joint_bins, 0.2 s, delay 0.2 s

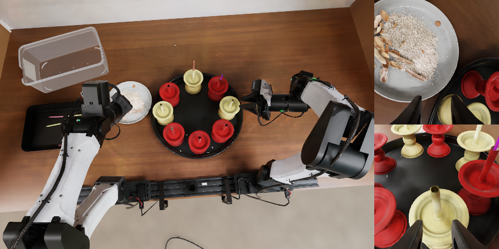R joints -22 94 49 -54 -61 -97, 268 -198 124, 26 85 -46, 94 -32 -6, 27. L joints -6 63 40 -32 3 -42, 286 214 141, 57 -11 -81, 46 -78 43, 24. Camera -8 11 812, 29 -1 -96, -7 -100 -1

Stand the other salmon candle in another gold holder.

128 128 128 129 128 129 77 147 138 138 112 133 131 65
